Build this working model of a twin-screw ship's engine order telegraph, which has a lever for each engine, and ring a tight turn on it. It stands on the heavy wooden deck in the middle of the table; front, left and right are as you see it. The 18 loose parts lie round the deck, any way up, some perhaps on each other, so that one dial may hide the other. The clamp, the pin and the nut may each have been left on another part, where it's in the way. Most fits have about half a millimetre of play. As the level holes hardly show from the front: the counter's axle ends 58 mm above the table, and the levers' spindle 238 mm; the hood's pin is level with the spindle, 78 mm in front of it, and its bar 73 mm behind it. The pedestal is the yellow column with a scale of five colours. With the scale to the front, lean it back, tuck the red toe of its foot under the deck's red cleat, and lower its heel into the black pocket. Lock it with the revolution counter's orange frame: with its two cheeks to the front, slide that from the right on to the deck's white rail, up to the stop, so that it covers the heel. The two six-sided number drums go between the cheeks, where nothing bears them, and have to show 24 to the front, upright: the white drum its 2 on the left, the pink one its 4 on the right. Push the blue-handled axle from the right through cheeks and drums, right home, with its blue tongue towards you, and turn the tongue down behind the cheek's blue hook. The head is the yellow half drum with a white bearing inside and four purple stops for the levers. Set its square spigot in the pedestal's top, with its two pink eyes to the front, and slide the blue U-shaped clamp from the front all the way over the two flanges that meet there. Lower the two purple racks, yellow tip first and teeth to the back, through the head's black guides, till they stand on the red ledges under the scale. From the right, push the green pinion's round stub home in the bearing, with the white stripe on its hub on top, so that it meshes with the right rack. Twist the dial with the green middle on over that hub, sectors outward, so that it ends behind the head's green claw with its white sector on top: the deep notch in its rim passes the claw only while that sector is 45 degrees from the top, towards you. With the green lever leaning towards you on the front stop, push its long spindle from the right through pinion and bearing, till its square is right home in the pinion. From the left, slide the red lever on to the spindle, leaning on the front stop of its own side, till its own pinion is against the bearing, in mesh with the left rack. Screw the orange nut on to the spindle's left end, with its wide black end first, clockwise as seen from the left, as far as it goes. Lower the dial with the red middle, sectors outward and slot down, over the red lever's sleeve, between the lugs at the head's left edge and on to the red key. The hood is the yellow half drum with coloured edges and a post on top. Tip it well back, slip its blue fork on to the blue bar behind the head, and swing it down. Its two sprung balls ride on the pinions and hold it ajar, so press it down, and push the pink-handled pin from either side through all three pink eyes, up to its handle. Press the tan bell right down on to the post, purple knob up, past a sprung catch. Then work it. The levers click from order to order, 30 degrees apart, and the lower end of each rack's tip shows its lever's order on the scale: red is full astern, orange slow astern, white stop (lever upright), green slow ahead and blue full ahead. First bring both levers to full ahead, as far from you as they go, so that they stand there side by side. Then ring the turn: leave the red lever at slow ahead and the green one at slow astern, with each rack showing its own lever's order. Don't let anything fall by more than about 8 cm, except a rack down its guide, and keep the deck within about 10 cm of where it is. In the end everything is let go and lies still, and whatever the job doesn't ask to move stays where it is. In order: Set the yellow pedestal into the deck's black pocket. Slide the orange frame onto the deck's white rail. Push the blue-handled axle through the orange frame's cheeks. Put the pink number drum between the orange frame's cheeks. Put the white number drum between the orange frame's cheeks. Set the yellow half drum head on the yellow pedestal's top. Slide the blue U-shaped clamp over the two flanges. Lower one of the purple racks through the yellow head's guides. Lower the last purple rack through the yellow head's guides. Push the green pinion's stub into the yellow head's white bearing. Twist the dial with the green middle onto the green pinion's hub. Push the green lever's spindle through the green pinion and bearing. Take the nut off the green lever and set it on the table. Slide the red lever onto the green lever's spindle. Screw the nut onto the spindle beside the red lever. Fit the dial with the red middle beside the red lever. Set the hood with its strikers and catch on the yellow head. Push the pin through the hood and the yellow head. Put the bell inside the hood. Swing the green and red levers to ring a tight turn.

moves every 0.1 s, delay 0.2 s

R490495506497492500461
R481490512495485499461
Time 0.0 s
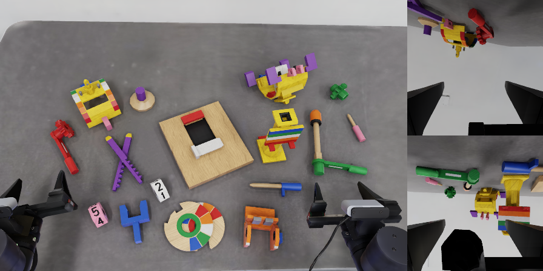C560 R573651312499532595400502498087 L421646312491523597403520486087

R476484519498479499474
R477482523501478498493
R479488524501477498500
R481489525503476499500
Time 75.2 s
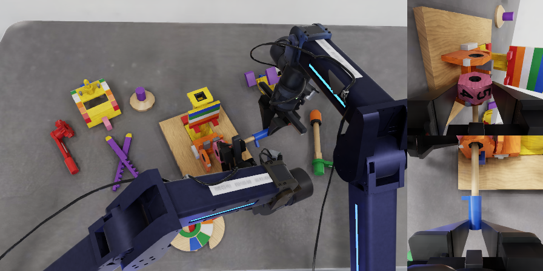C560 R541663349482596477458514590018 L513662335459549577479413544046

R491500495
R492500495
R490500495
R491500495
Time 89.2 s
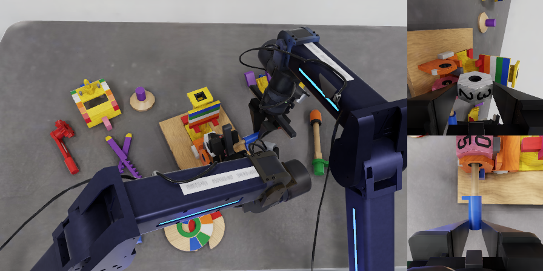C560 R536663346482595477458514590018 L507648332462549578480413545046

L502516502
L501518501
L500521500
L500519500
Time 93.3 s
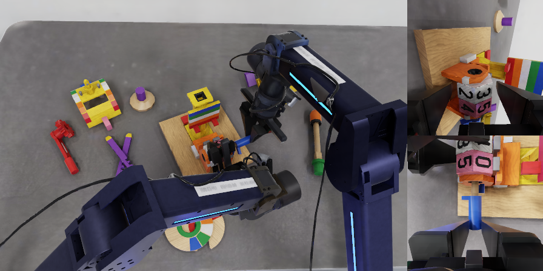C560 R530663344482595477458514590018 L508662333462549579479413544061

L503496493
L506491486
L508489481
L508489479
L503494487
L499498495
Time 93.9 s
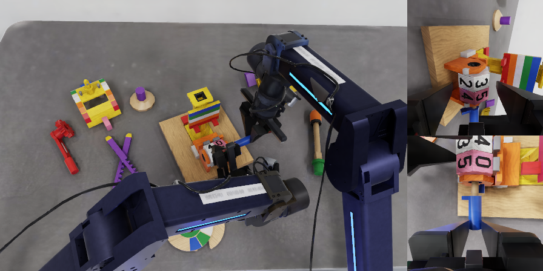C560 R530663344482595477458514590018 L511659329462548579479412544061

R498500499 L491487499498498498500
R495500498 L485474499497497495500
R494500497 L481465499497497492500
R495500498 L486477499498498495500
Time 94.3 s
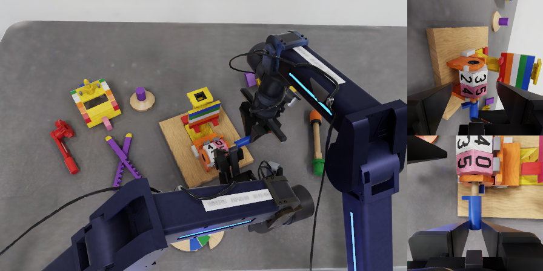C560 R530663344482595477458514590018 L511657326462549579479413544061

R495500498 L482484500497496495500
R494500497499501501490 L475484500495494493500
R493500497 L469476502495492490500
R495500498 L479482502496495492500
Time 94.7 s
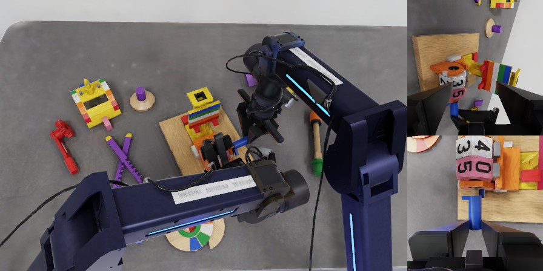C560 R529663343482596477458514590018 L506647326463553576471415545061

R494500497 L478488500496495493500
R491500497 L472488499495494492500
R490499496499499502490 L467482501495492489500
R491500497 L466482501496491487500
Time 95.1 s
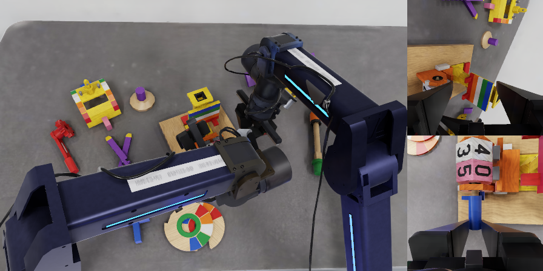C560 R527663342482596477459514590018 L495639327463561570457422546061

R494500498 L465486499496491487500
R496499498 L470489498496492488500
R496500498 L470489498497492487500
R496500498 L468490497497492486500
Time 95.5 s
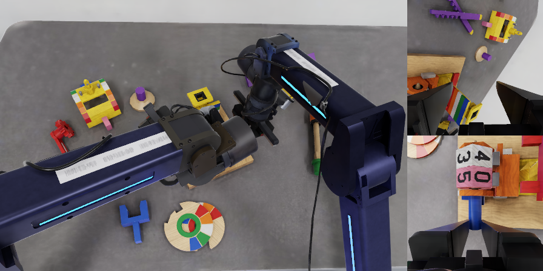C560 R526663342483596477458514590018 L481632328465569563441431543061

R496499498 L472492498497493488500
R496499498 L472492497498492487500
R496500498 L469494495498492485500
R497500498 L475494496499493487500
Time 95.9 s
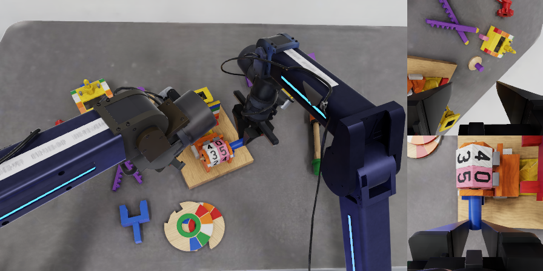C560 R526663342483596477458514590018 L469628328469576557427442538061

R497499499 L476494495500493486500
R496499499 L472496493500492485500
R497499499 L478495495501494488500
R497499499 L479495495502494487500
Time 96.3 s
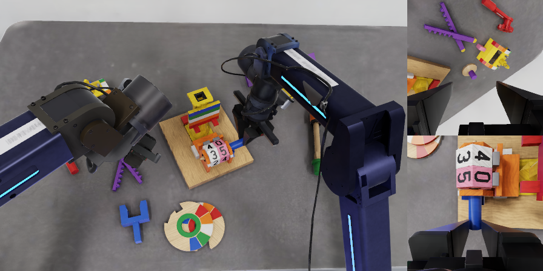C560 R526663342482596477459514590018 L458626326476581553415455529061

R497500499 L475498493502492484500
R497500499 L469495492505490482500
R497499499 L471495492506490481500
R497500499 L474496492508491481500
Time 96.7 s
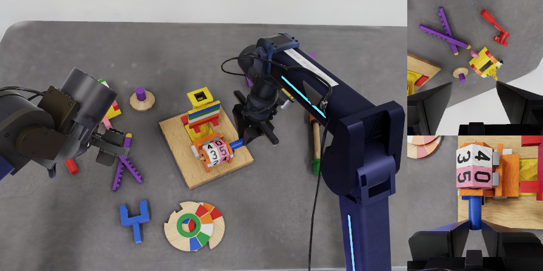C560 R526663342482596476459514590018 L446624323483583553406470517061

R497500499 L476496492509492482500
R497500499 L477496493512492483500
R497499499 L478495494513493484500
R497499499 L489495497509497490500
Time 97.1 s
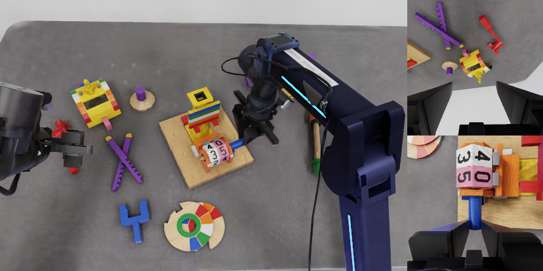C560 R526663342482595476459514590018 L434624319493581559400491500061

R498500499 L492494497509498492500
R498500499 L491495495510497492500
R498500499 L489495495511497492500
R498500499 L495495498509499495500
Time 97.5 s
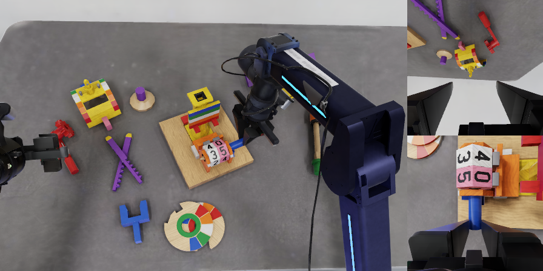C560 R526663342482595476459514590018 L428623317498574567401505491061

R498499499 L498495498508500496500
R498499499 L497494497508500497500
R498500499 L497494496508500497500
R498500499 L497495496508500497500
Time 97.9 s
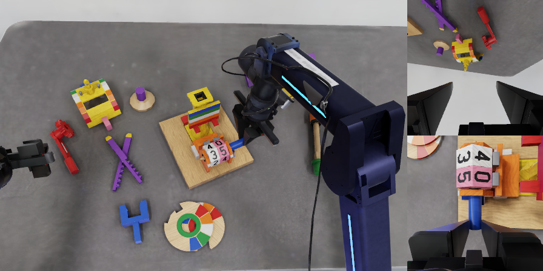C560 R526663342482595476459514590018 L424623315499568573402513487061

R498500499 L497495496508500497500
R498500499 L497494497508500497500
R498499499 L500494498506501498500
R498500499 L502495500504502499500
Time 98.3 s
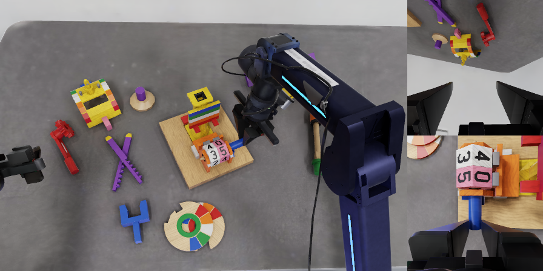C560 R526663342482595476459514590018 L422623313499563577403518485061

R498500499 L503496501503502500500
R498500499 L502496501503502501500
R498500499 L502496501503502501500
R498500499 L502496501503502501500
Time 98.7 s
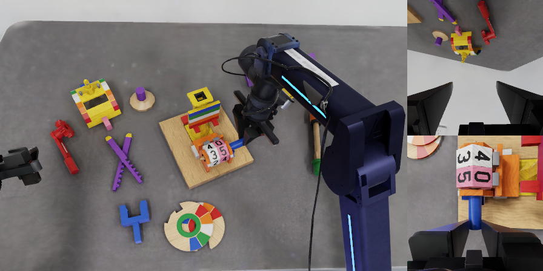C560 R526663342482595476459514590018 L422622313500562579403519485061

R498499499 L502497501
R498499499 L501498500
R498500499
R498500499
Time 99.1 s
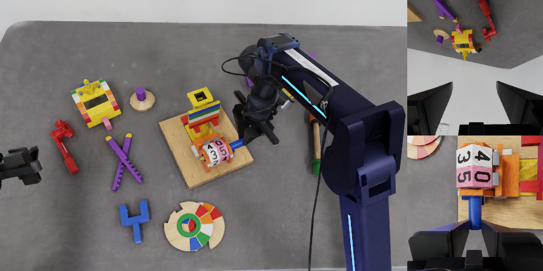C560 R526663342482595476459514590018 L422622313500560580403519486061

R498500499
R498499499
R498500499
R498500499
R498500500507500504490
R498500500513500507490
R498500501517500508490
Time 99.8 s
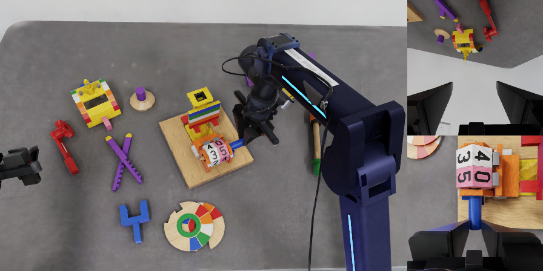C560 R526663342481596478459513590018 L422621313501560580403519487061

R498500502518500508490
R498500502518499508490
R498500502518499509490
R499500502518500509490
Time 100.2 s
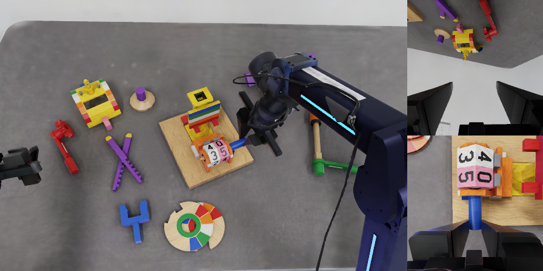C560 R526663342473596495459493591017 L422621313501560580403519487061

R499499503519500508490
R498499502519499508490
R498499502519499508490
R499499503519500509490
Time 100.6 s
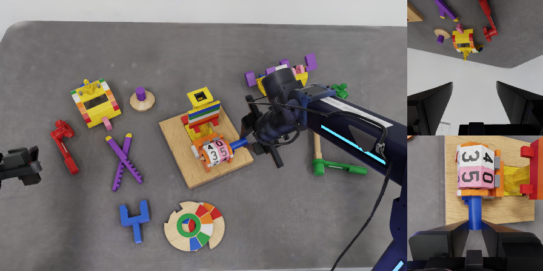C560 R526663342461590520462464585017 L422621313501560580403519487061

R499499503519500509490
R498498503519500508490
R498498502519500508490
R499499501512500505490
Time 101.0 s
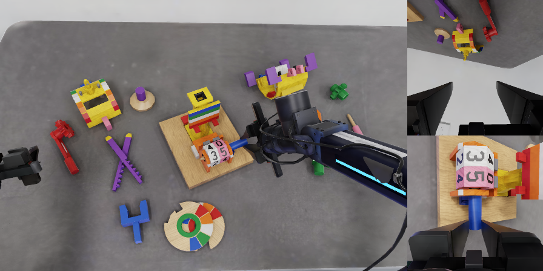C560 R526663342453580538466444576017 L422621313501560580403519487061

R499498502505500502490
hold
hold
R500499502
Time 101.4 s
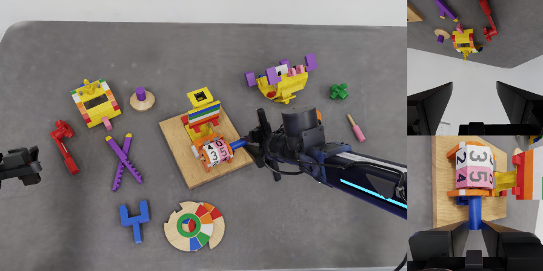C560 R526663342448570549470431566017 L422621313501560580403519487061

R502499503502501499490
R501499502502501499517
R501499502502501499517
R503499503502502499513
R521503516504510493500
R524503519505512491500
